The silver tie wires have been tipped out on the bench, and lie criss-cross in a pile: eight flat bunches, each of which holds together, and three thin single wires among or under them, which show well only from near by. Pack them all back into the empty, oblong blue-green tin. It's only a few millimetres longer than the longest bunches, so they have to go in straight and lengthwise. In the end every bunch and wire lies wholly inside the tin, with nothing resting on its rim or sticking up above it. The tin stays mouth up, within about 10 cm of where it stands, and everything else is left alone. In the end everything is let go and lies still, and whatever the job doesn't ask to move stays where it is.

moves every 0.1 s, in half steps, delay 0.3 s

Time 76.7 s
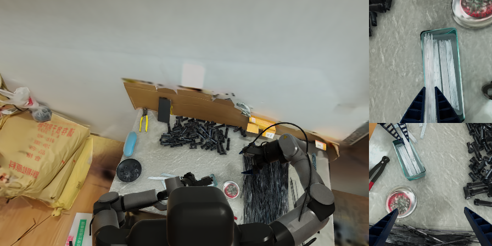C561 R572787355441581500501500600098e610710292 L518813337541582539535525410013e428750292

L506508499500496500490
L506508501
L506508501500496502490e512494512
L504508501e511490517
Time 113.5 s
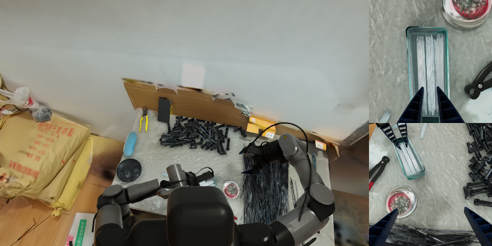C561 R572787355441581500501500600098e610710292 L518816333541590516537500407018e431745298

L425502500500516500500
L427500499500516498500
L427500497500516498500
L423502498500516498500
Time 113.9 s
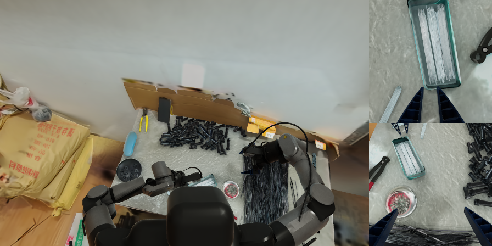C561 R572787355441581500501500600098e610710292 L502816333543589511523500403018e416741296

L455500499500508498500e471494482
L454502501500506500500e475494482
L441500497500514498500
L427502499500514500500
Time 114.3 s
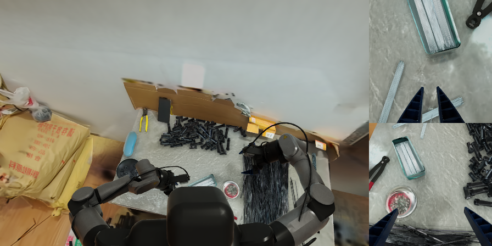C561 R572787355441581500501500600098e610710292 L490816332546589506513500401018e407736294

L448504504500508500500
L460504502498506500500
L460502502500506500500
L458504503500504500500
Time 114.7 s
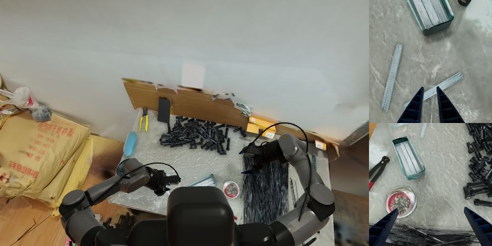C561 R572787355441581500501500600098e610710292 L480815331547588502503500400018e401733291

L466504501498504500500
L472504502498504500500
L478502503
L480502503500500500500
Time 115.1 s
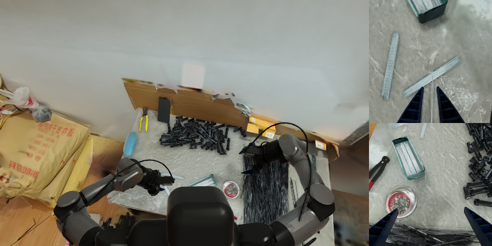C561 R572787355441581500501500600098e610710292 L473815331547588499497500400018e398731289

L482502501500502500500
L482502501
L482502503500500502500
L482504501
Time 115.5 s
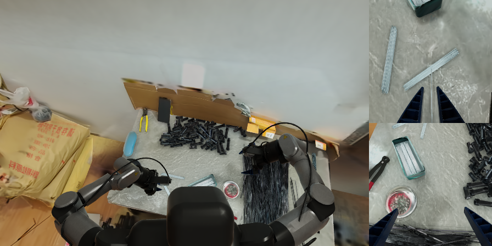C561 R572787355441581500501500600098e610710292 L469815331548588497493500400018e397730288

L488504502
L492502501
L494502503
L494502503
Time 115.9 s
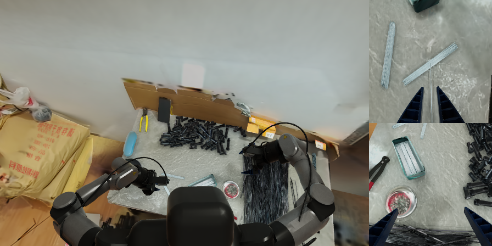C561 R572787355441581500501500600098e610710292 L467815331547588497492500400018e396729288

L496502503
L496502503
hold
hold
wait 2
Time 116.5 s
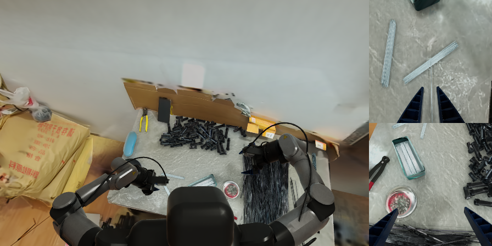C561 R572787355441581500501500600098e610710292 L467816331547588497493500400018e396729288

hold
L498504498500502500500
L494508499
L496508499
L496508499
L498510498
L496510499
L496510499
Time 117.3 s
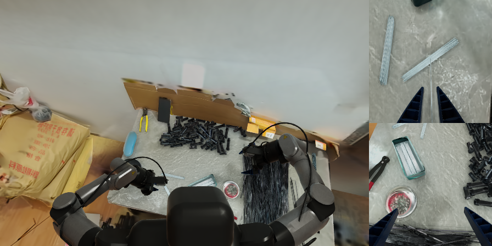C561 R572787355441581500501500600098e610710292 L465817331547588497492500400018e396730287

L496512499
L496512499
L498508498
L498510498498502500500
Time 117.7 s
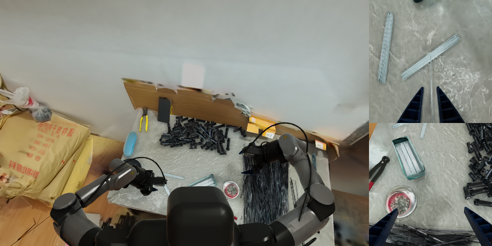C561 R572787355441581500501500600098e610710292 L464819332547588497492500400018e396730287

L499512496
L498512498
L500508500
L500508498
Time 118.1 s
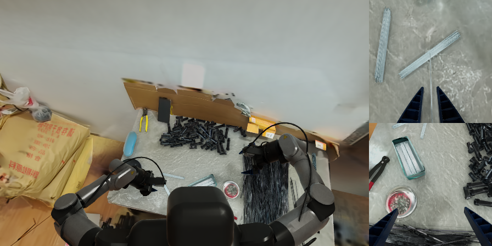C561 R572787355441581500501500600098e610710292 L464821331547588496492500400018e397731287

L502512498
L500514498
L500510498
L500510498
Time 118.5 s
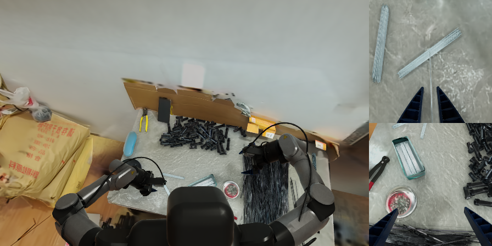C561 R572787355441581500501500600098e610710292 L463822331547588496492500400018e397732287

L502512498
L502514498
L500510498
L500510498
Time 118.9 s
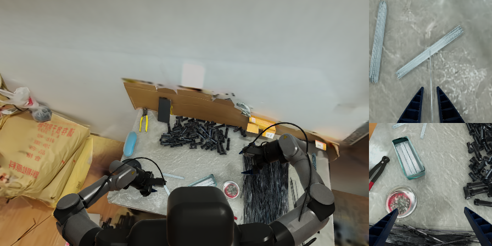C561 R572787355441581500501500600098e610710292 L463825331547588496492499400018e398733287

L500512498
L502508498
L502508498
L500508500
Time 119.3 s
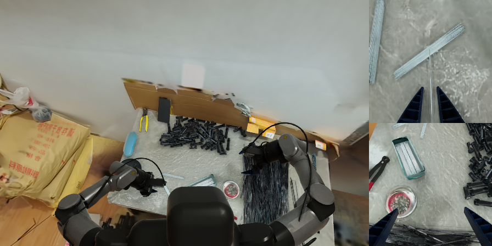C561 R572787355441581500501500600098e610710292 L463827331547588496492499400018e399734287

L500510498
L500510498
L502512498
L500500500
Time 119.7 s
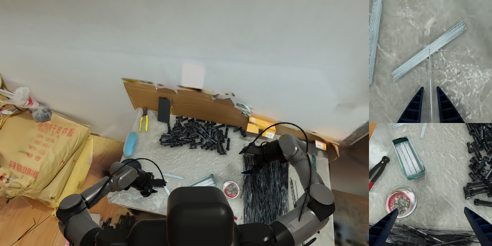C561 R572787355441581500501500600098e610710292 L463828332547588496492500400018e399735287

L500500500500500500500
hold
hold
L500500500500500500483
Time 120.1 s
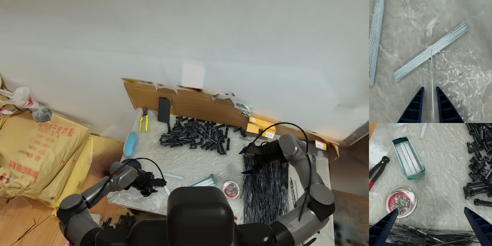C561 R572787355441581500501500600098e610710292 L464828332547588496492500400017e400735287

L500500500500500500483
L500500500500500500494
hold
hold
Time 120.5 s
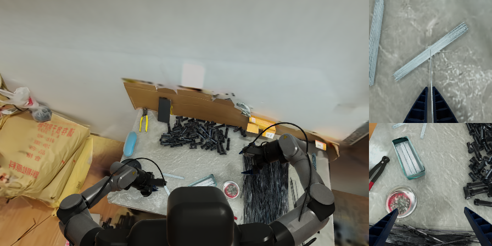C561 R572787355441581500501500600098e610710292 L464828332547588496492500400004e400735287

hold
L500480500
L500460500500500502500
L507442505503500506500
L513434508504498510500
L522454509503494506500
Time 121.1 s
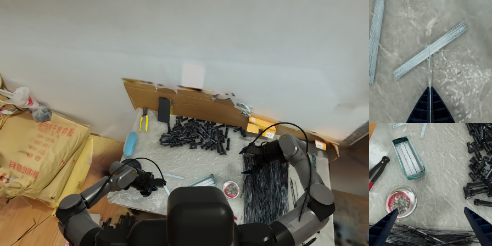C561 R572787355441581500501500600098e610710292 L463826332547588496493499400001e399734287

L524480510502494502500
L519494507500494500500
L519492505500496500500
L517494503502496500500
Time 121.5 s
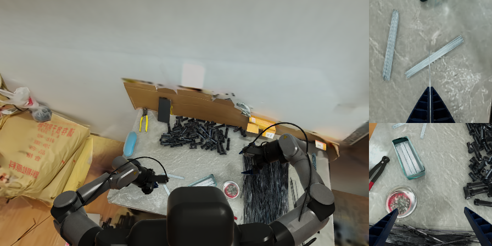C561 R572787355441581500501500600098e610710292 L465817333543590498497499400001e397729289

L517494503
L516494501500498500500
L517494503500496500500
L514494502
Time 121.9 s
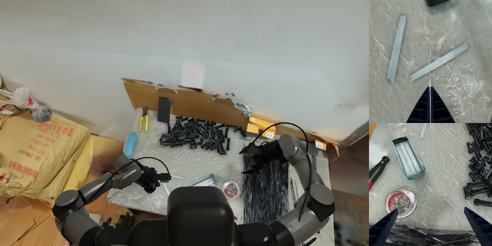C561 R572787355441581500501500600098e610710292 L468816334542591501502500400001e398730290

L508496499
L506496499
L506496499
L506496499
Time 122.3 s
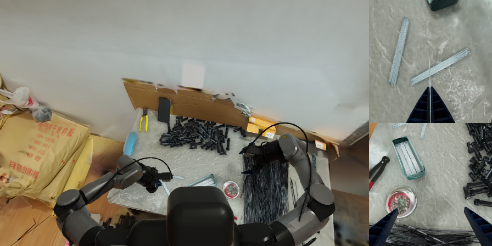C561 R572787355441581500501500600098e610710292 L469815335542591501504499400001e398730290

L504496499
hold
hold
hold
hold
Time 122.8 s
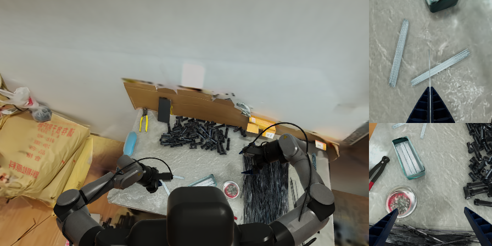C561 R572787355441581500501500600098e610710292 L470815335542591501504500400001e399731291

hold
L531500501500494500500
L561500501500488500500
L556500495500492498500
L552500496500492498500
L562502498500488500500
L574500497502490498500
L570500497502488498500
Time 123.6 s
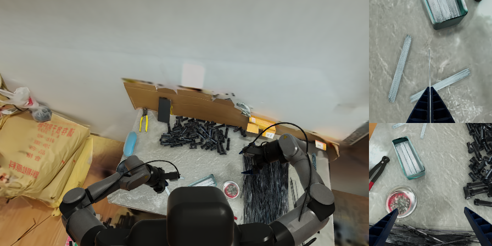C561 R572787355441581500501500600098e610710292 L479815335542591505511500401001e403733293

L570500497500488498500
L576500496500488498500
L544502499500492500500e537524502
L542504499500492500500e538524500
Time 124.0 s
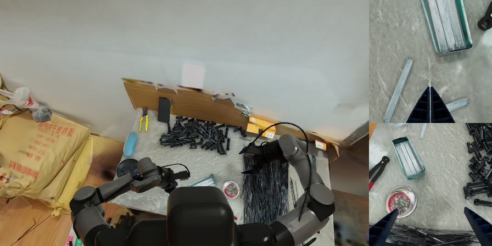C561 R572787355441581500501500600098e610710292 L493815335542590509521500402001e410738295

L557504501498486500500
L570502497498486500500
L544502499500492500500
L534504499500494500500
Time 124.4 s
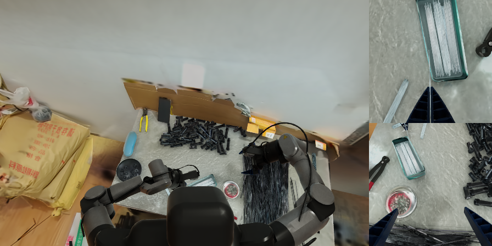C561 R572787355441581500501500600098e610710292 L504815335542590513528500404001e419742297

L531506501500492500500
L534504499500492500500
L526504500500494502500
L520504501498496502500
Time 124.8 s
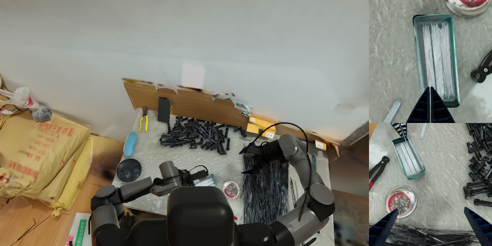C561 R572787355441581500501500600098e610710292 L514815335542590515534500406001e427745298

L516504501498496500500
L510504500
L510504500500496500500
L510504502
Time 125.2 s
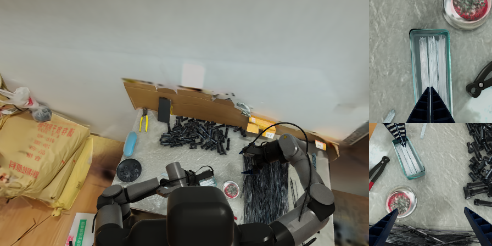C561 R572787355441581500501500600098e610710292 L520815335541590517537500407001e433746298

L510504500
L508504501500496502500
L504506499
L502506500
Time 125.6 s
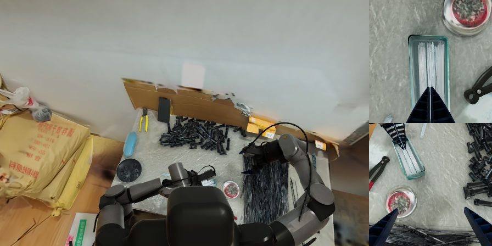C561 R572787355441581500501500600098e610710292 L523814335541589517539500408001e435746298

L496506501e497494507
L498504500
L496504503
L498502500
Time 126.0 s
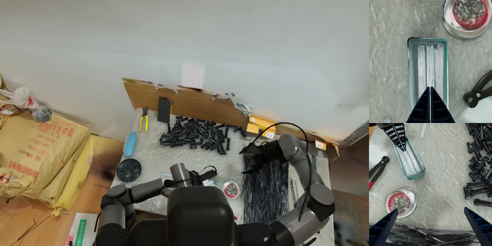C561 R572787355441581500501500600098e610710292 L524815335541590518540500408001e436747299

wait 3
L498512500
L496520499
L495522497
L498514498
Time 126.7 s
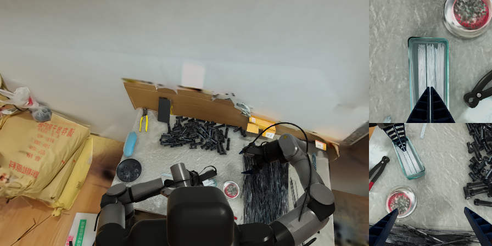C561 R572787355441581500501500600098e610710292 L524815335540590518540501409001e436746299

L500512498
L500514498
L500514498e499494506
L500514500e499492508
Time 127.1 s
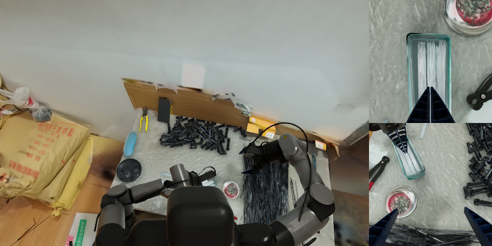C561 R572787355441581500501500600098e610710292 L523818335540590518541500409001e436747299

L496512503
L496508501
L498504500500502500514
L498502500500502500508
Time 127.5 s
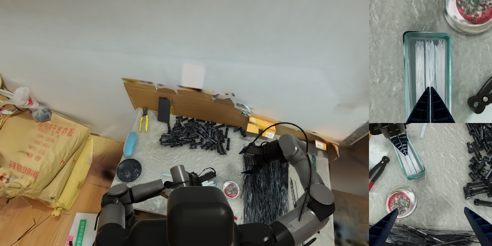C561 R572787355441581500501500600098e610710292 L523821335540590518540500409001e436746299

hold
hold
hold
hold
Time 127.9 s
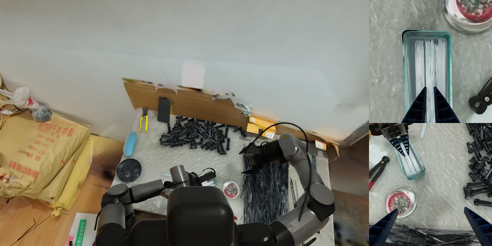C561 R572787355441581500501500600098e610710292 L523821335541590518540500408008e436746299

hold
hold
hold
hold
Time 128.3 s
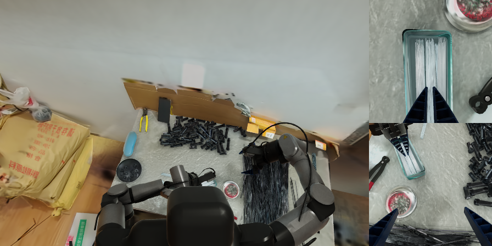C561 R572787355441581500501500600098e610710292 L523822335541590518540500408007e436746299

hold
L498478502
L494456503
L472460514500514498500
L447480524500526500500
L455494525502514502500
L459496523500514500508
L447498520500526500508
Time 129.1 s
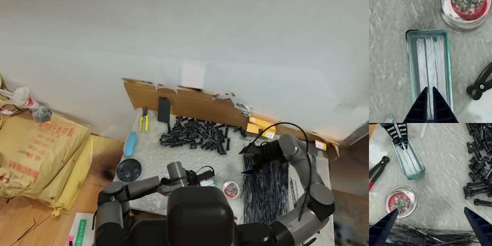C561 R572787355441581500501500600098e610710292 L519816335542590514532500405007e432743301

L446500529500516502505
L449498526500516500505
L443498525500524500505
L444500529500518502500
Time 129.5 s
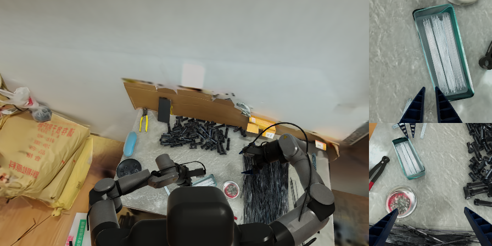C561 R572787355441581500501500600098e610710292 L508816340542590508518500402014e425738303

L451498524500518500505
L449498522500520500500
L447500524500516502500
L472498514500508500500
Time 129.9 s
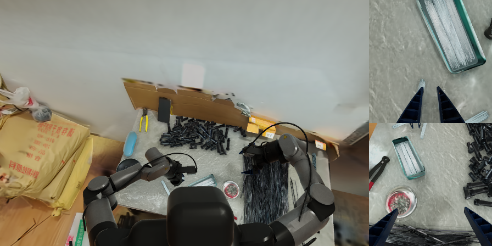C561 R572787355441581500501500600098e610710292 L498816344543590501502500400020e421735304

L478498514500508500500
L476498512500510500500
L476498514500508500500
L481500509500508500500
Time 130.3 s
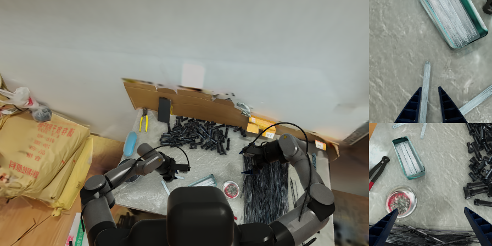C561 R572787355441581500501500600098e610710292 L489816347542590495489500401023e419732305

L483500509
L487498508500504500500
L489498508
L491498505500504500500
